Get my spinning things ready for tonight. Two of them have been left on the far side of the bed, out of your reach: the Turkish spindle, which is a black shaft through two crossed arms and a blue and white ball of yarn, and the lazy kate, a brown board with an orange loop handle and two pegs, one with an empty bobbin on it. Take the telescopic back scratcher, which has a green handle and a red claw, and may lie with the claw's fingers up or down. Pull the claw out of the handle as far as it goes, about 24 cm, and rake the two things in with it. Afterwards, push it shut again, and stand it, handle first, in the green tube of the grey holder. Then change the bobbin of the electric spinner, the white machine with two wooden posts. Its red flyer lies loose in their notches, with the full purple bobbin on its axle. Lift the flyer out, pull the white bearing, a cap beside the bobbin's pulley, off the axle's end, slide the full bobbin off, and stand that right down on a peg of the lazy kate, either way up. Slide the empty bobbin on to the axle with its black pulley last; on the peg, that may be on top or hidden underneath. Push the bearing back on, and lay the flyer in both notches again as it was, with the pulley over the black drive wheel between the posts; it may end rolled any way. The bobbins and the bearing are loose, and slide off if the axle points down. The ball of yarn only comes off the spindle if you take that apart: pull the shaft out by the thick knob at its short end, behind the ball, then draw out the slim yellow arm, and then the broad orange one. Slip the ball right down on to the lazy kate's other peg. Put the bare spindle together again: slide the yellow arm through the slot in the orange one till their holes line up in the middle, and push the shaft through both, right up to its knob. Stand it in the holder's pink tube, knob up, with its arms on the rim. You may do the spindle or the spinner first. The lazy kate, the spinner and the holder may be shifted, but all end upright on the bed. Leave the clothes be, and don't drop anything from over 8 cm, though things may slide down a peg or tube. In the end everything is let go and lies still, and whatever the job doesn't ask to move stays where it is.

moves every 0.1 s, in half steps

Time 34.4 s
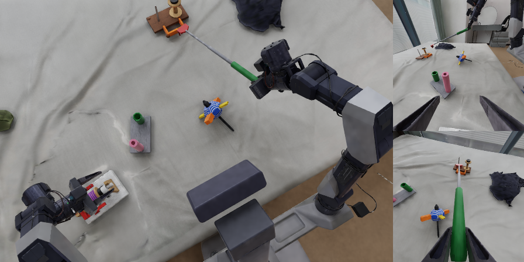C578 R544698336474589536574495567020 L426714255562556555566500425065

R466532532
R467536527500504500490
R458538534501508503490
R450542541503510504490
R465536526
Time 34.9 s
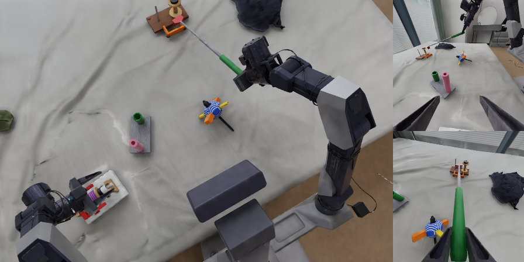C578 R535707345474588539578495562020 L426714255562556555566500425065

R468540521497504501490
R464538524499508502490
R462536527503508502490
R469534519
R480528512499502502490
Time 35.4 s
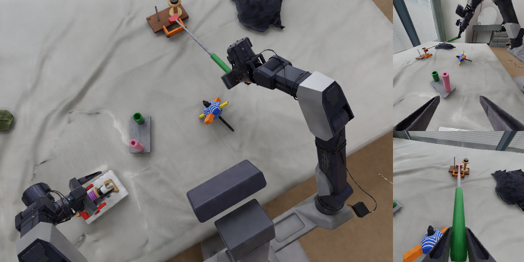C578 R527715350475588540581496558020 L426714255562556555566500425065

R483522511499504502490
R485514510
R486512508502504501490
R489512508
R489510508
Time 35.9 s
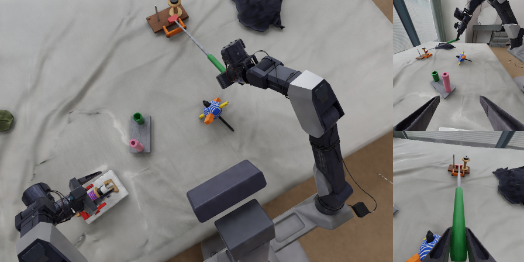C578 R524719351475588541583497556020 L426714255562556555566500425065

R489510508502502501490
R490510506
R493508505
R495502504
hold
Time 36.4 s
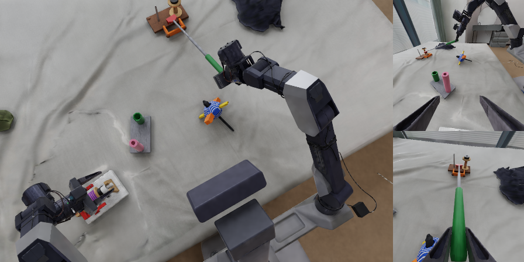C578 R522721352475588541583497556020 L426714255562556555566500425065

R501496503
hold
hold
R510510494
R519522490499496502490
R520526488
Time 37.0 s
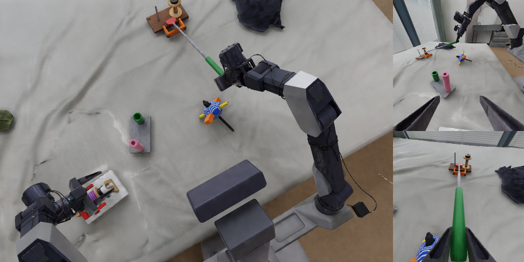C578 R523724351474588540582498557020 L426714255562556555566500425065

R517522494
R511518497
R509520496
R509522496
R509524496
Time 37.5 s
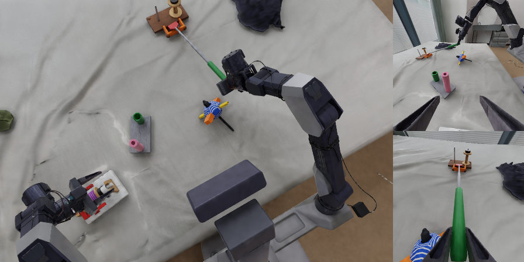C578 R525730349474587541582498557020 L426714255562556555566500425065

R506514497
R504506500
R509500491
R515498481
R525494484500496500490
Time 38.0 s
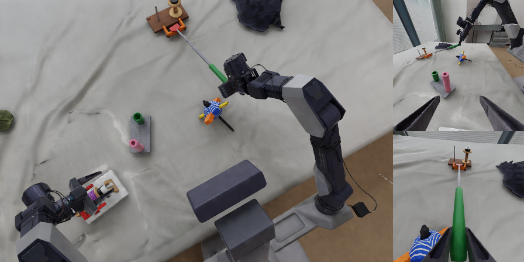C578 R527731347474587541582498557020 L426714255562556555566500425065

R530492491500494500490
R546494516500486500490
R558494536500480500490
R556496540500486500490
R556496540499486497490
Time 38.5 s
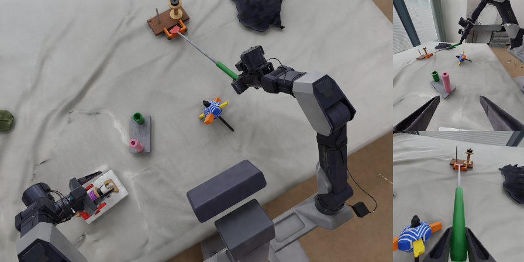C578 R537730352468587537573498568020 L426714255562556555566500425065

R560496545499482497490
R559500542498484499490
R565500536498486499490
R571498533499484497490
R570500527497486496490
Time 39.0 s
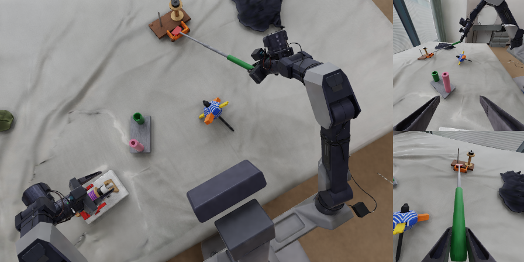C578 R551728361463587532561497579020 L426714255562556555566500425065

R572498515495488497490
R579496502495488497490
R575496496496490495490
R574494486496494495490
R575492475496496495490
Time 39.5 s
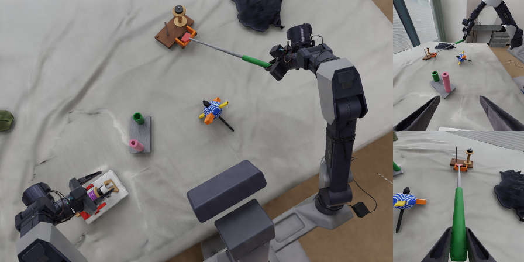C578 R567727361462589526552497586020 L426714255562556555566500425065

R572490473496498495490
R569486470496498495490
R571486466496498495490
R567486466496500495490
R566486463496502495490
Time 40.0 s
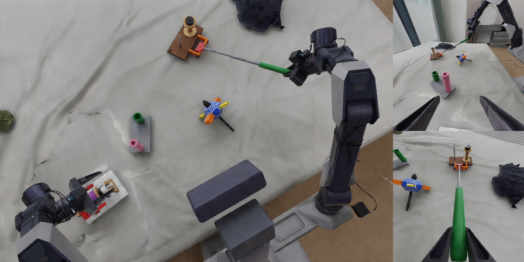C578 R582724354464591522549497587020 L426714255562556555566500425065

R569484463496500495490
R565484465
R565484465497502496490
R567484462498502495490
R564486462496504495490
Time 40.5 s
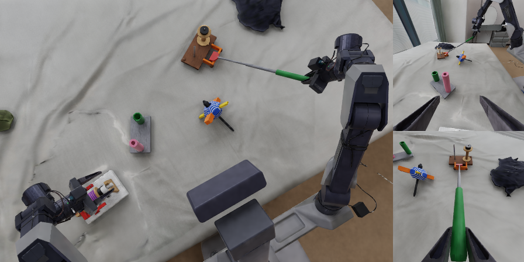C578 R597721346467592520547497588020 L426714255562556555566500425065

R564486462497504496490
R567486462497502496490
R562486461496504495490
R562486461496504495490
R566486459
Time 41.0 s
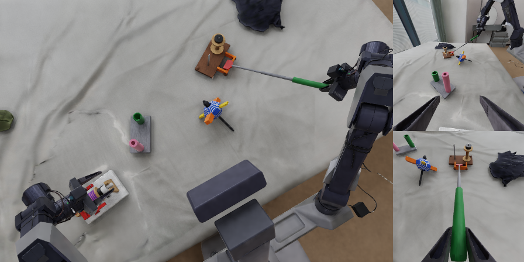C578 R612718338470594518546497589020 L426714255562556555566500425065

R563488460497504496490
R562490461496506495490
R564488458496504495490
R562490461495504497490
R564490462495506497490
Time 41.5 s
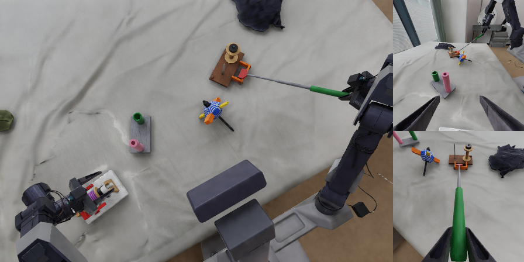C578 R626714329474595517545497589020 L426714255562556555566500425065

R568490460497504496490
R551492469497506498490
R551492469497506498490
R559490464497502496490
R550494468497506498490
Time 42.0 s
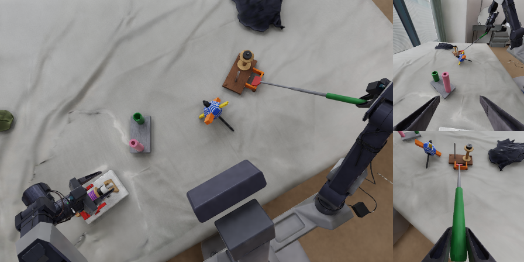C578 R638712321477596515546497589020 L426714255562556555566500425065

R547494469497506498490
R546492471497502496490
R539494476
R520498488
R508500493
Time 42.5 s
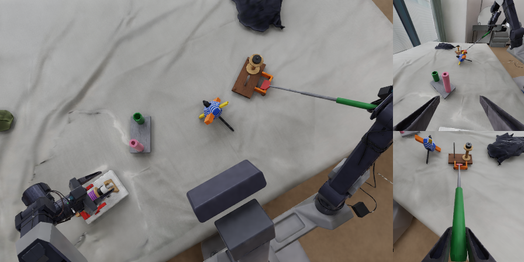C578 R645711317479597514547497588020 L426714255562556555566500425065

R493492501
R482486508
R473468515
R467450518
R478464511
